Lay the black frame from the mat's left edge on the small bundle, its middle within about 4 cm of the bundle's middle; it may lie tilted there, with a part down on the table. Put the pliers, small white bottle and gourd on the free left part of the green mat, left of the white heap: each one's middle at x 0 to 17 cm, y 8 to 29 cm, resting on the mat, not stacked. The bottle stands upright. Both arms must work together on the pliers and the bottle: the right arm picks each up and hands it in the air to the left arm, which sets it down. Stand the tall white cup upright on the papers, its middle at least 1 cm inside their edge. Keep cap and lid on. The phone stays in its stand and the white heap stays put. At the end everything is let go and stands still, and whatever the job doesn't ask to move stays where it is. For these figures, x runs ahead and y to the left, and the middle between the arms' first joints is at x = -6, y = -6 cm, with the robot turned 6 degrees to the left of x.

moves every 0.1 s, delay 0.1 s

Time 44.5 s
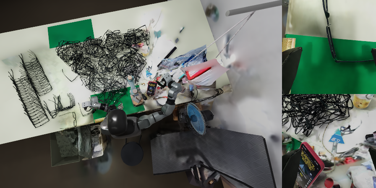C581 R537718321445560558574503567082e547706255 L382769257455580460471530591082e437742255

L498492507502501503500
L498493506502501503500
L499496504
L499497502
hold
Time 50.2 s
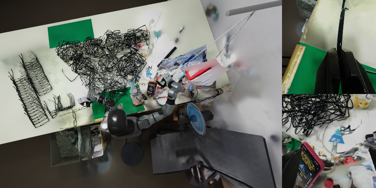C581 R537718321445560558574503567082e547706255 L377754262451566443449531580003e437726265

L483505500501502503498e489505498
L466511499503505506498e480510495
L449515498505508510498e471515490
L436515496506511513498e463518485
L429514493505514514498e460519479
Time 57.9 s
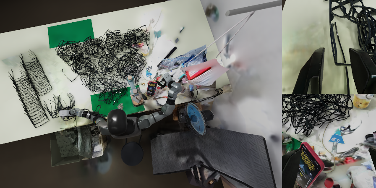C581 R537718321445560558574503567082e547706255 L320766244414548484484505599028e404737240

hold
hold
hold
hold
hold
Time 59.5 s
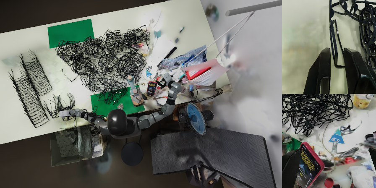C581 R537718321445560558574503567082e547706255 L318770243414548484483503599009e400733238

L501503500
L501504500
L501503501
L503497501499501501498
L505492502499500502498
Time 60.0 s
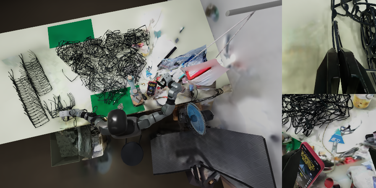C581 R537718321445560558574503567082e547706255 L318770243413547484483503598003e400734238

L505490502
L504491503
L502492503
L502493504
L502494504
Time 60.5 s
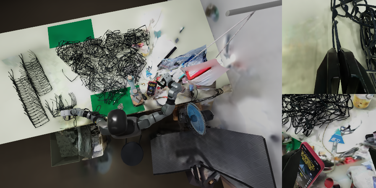C581 R537718321445560558574503567082e547706255 L321769245414548484483502599003e404737240

L502494504
L502494504
L502495504
L501495503
L501496503
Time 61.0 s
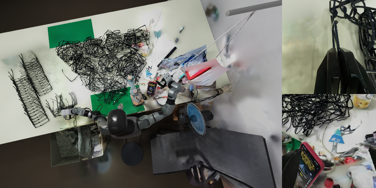C581 R537718321445560558574503567082e547706255 L322769246413547484483502598003e406738241

L502496504
L501496503
L500497502
L500498502
L500500502
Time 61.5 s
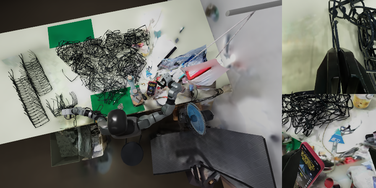C581 R537718321445560558574503567082e547706255 L323769247413547484483502598003e406739241

L500501503499501501498
L500502503
L501502502499501499498
L501502501
hold
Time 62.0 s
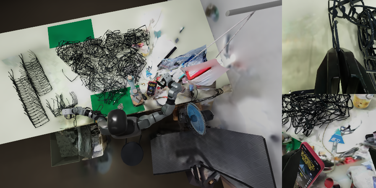C581 R537718321445560558574503567082e547706255 L323769247413547484483502598003e406739242

hold
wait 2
L499500500
L497500499
L497500499
L497500499
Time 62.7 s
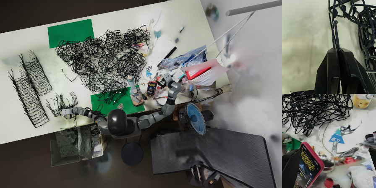C581 R537718321445560558574503567082e547706255 L323770247414548484483503599003e406738241

L497500499
L496500498
L496500498
L497500498
L497500498
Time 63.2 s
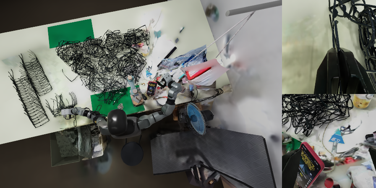C581 R537718321445560558574503567082e547706255 L321770247414548484483504599003e404737241

L497500498
L498500498
hold
hold
hold
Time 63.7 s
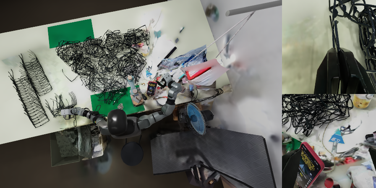C581 R537718321445560558574503567082e547706255 L321770246414548484484504599003e403736240

L498500498
L496500497
L496501497
L497501497
L497500497
L497500497
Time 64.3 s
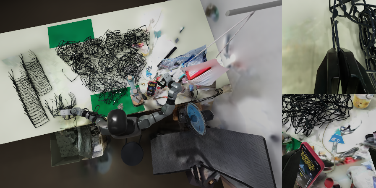C581 R537718321445560558574503567082e547706255 L319770245413547484484504599003e402735239

L497500497
L497500497
L496501497
L496501497
L497501497
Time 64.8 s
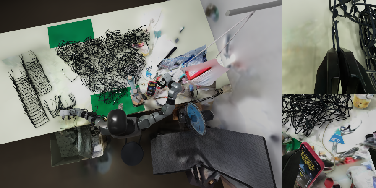C581 R537718321445560558574503567082e547706255 L318770244413547484484504599003e400733238

L498501498
L498500498
hold
hold
hold
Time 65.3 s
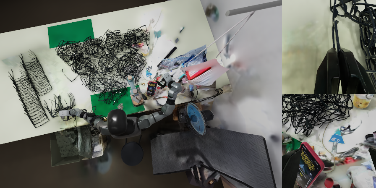C581 R537718321445560558574503567082e547706255 L317770244413547484484504599003e399732237

hold
L500494500
L500488500
L499481499502499503498
L497478498504499506498
L497477499505500508498
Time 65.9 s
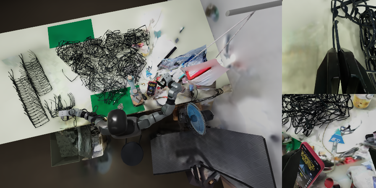C581 R537718321445560558574503567082e547706255 L318766244413547484483502599003e401734239

L497484498504500506498
L498490499502500503498
L498495499
L499497500
L499496500
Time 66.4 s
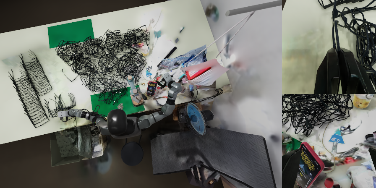C581 R537718321445560558574503567082e547706255 L317763243412544486483498598003e402736239

L499496500
L499496500
L499498501
hold
hold
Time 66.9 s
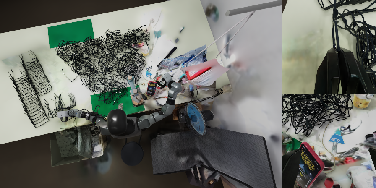C581 R537718321445560558574503567082e547706255 L317762243411544485483497598003e402736239

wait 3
L502500501500501500498
L503501502500502500498
L504500501500503500498
L505502501500503499498
L505502502500503499498
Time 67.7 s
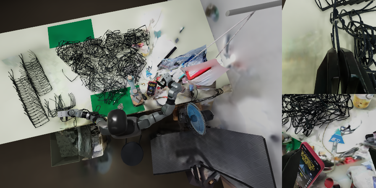C581 R537718321445560558574503567082e547706255 L318762244411543488485497599003e403737239

L504502502500503499498
L504503502500503499498
L504503502500503499498
L505503502500503499498
L505503502500503499498
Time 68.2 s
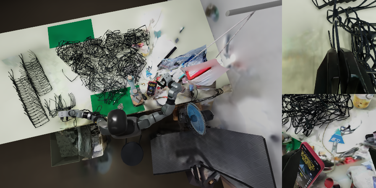C581 R537718321445560558574503567082e547706255 L319762245411544492489497599003e405739239

L505502502
L504502502501503499498
L504503502500503498498
L504503501
L504503501
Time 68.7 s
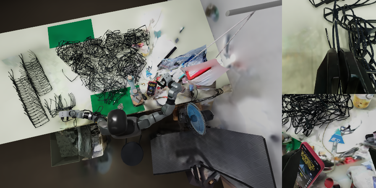C581 R537718321445560558574503567082e547706255 L320762246411545495493496600003e406740239

L503503500
L502503500
L501503500
L501503500
L501503500
